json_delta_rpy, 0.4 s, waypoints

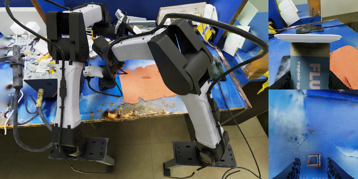R 266 184 30, -10 47 -88, 98 21 -1, 35. L 442 26 153, -13 -97 -22, -98 15 -9, 37. Camera -75 1 562, 53 5 -85, 5 -100 -3

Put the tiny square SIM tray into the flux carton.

{"right": {"position": {"x": -1.1, "y": 0.7, "z": -19.7}, "rotation": {"roll": 0.8, "pitch": 0.1, "yaw": 0.2}}, "left": {"position": {"x": 0.1, "y": 0.0, "z": -0.1}, "rotation": {"roll": -0.1, "pitch": 0.0, "yaw": 0.0}, "grip": 0.37}}
